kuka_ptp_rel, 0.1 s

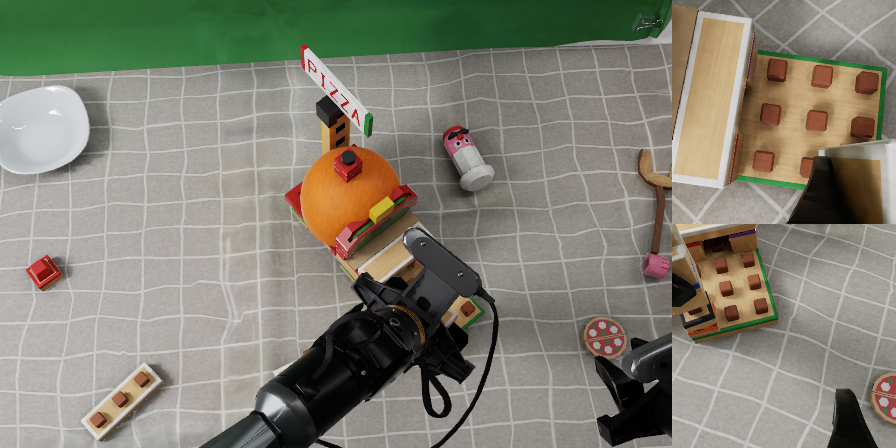R joints -8 48 -32 32 40 -45, 242 -250 171, 66 25 -71, 35 -94 0, 35. L joints -51 109 -84 3 38 -5, 316 -75 104, 34 -37 -86, -73 -68 1, 47. Camera 94 41 929, 38 -3 -92, -7 -100 0

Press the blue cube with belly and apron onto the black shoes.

R: GRIP(34.8)
L: PTP_REL {A1 -0.16, A2 0.18, A3 0.04, A4 0.43, A5 -0.16, A6 -0.83}
L: GRIP(33.9)
